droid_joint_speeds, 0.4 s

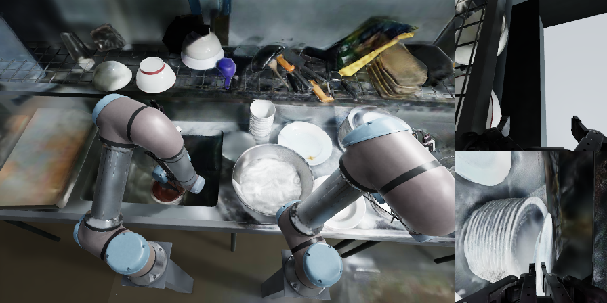R joints 23 -76 132 -192 -43 57, 505 -656 199, 86 -18 -48, 46 -11 88, 10. L joints 66 -47 130 -165 63 -64, 535 339 306, 30 36 88, -95 1 32, 87. Camera -131 -24 1002, 55 4 -83, 6 -100 -1

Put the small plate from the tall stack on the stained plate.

[0.00, 0.00, 0.00, 0.00, 0.00, 0.00, 1.00, 0.00, 0.00, 0.00, 0.00, 0.00, 0.00, 0.00]
